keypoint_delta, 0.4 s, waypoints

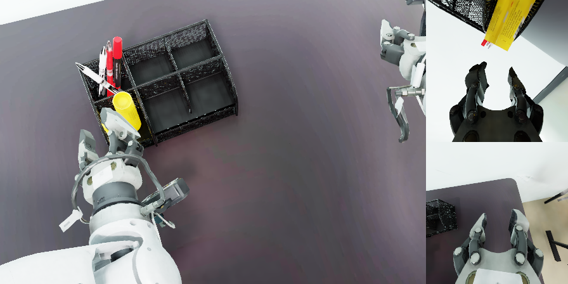R 267 701 384, -9 56 82, 99 1 11, 51. L -158 752 250, -25 32 91, -80 46 -38, 41. Camera 914, 0 96 29, 100 0 0

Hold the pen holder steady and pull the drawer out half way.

R500500500504500500495500499 L510483520483531470445493493
